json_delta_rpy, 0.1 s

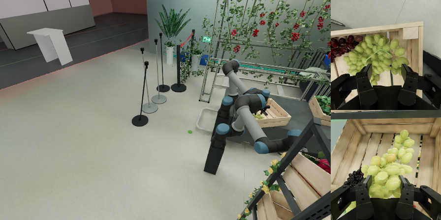R 404 -863 534, 16 -91 -38, -99 -15 -5, 47. L 356 215 156, 8 4 -100, -92 -39 -9, 54. Camera -110 -1486 1349, -28 72 -63, 93 37 0

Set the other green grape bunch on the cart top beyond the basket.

{"right": {"position": {"x": -3.2, "y": -18.3, "z": 4.2}, "rotation": {"roll": -2.3, "pitch": 0.3, "yaw": 0.0}, "grip": 0.10}, "left": {"position": {"x": -2.3, "y": -0.1, "z": 7.1}, "rotation": {"roll": -2.7, "pitch": 5.9, "yaw": -0.1}}}
